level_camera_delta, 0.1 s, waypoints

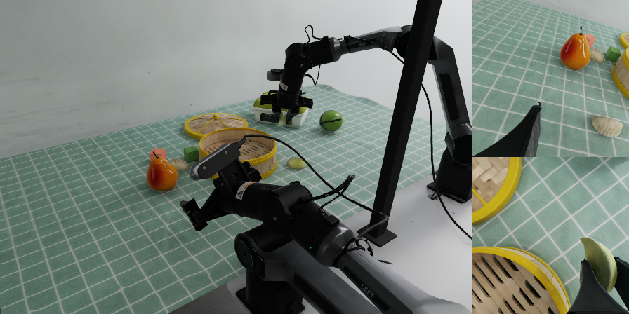R 136 408 997, -6 90 42, 100 7 -2, 23. L -55 384 579, -56 38 74, 72 -21 66, 100. Camera 511, 0 47 88, 100 0 0

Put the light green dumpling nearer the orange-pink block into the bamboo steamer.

R455501483502475499495 L500500500
